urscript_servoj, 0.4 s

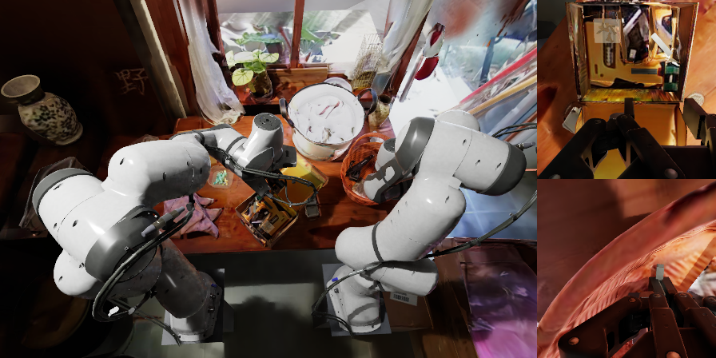R joints -28 11 -1 -156 -43 168 28, 355 -460 20, 0 -17 -98, 27 95 -17, 7. L joints -49 -16 8 -150 3 133 4, 312 7 198, -1 0 -100, 74 67 0, 54. Camera -181 28 1105, 50 -2 -87, -5 -100 0
servoj([-0.4866, 0.1835, -0.0193, -2.7167, -0.7585, 2.9275, 0.4837]) # right
rq_move(235) # right
servoj([-0.8495, -0.2739, 0.1367, -2.6094, 0.0464, 2.3300, 0.0635]) # left
rq_move(101) # left

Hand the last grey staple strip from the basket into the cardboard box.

servoj([-0.4329, 0.1531, -0.0565, -2.7335, -0.8928, 2.9130, 0.6266]) # right
rq_move(255) # right
rq_move(100) # left
